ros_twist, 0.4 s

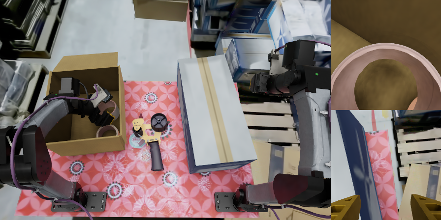R 364 -350 272, 48 -6 -87, -12 -99 0, 47. L 355 234 68, 26 -59 -77, -78 -59 19, 85. Camera -7 2 850, 43 -2 -90, 0 -100 2

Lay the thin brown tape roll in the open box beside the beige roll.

right_twist: {linear: {x: 0.000, y: 0.000, z: 0.000}, angular: {x: 0.00, y: 0.00, z: 0.00}}
right_gripper: {position: 0.047}
left_twist: {linear: {x: -0.006, y: -0.001, z: -0.033}, angular: {x: 0.00, y: 0.03, z: -0.02}}
left_gripper: {position: 0.044}
